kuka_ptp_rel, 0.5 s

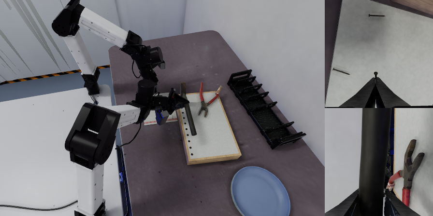R joints 55 117 67 30 59 112, 403 20 134, 97 -10 -20, -19 9 -98, 21. L joints -17 86 54 -37 12 -27, 300 171 68, 24 -31 -92, 11 -93 34, 0. Camera 209 -374 719, 13 55 -82, 97 -23 0

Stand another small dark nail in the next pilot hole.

R: GRIP(0.0)
L: PTP_REL {A1 1.39, A2 -2.08, A3 -6.35, A4 15.97, A5 4.78, A6 14.12}
L: GRIP(0.0)
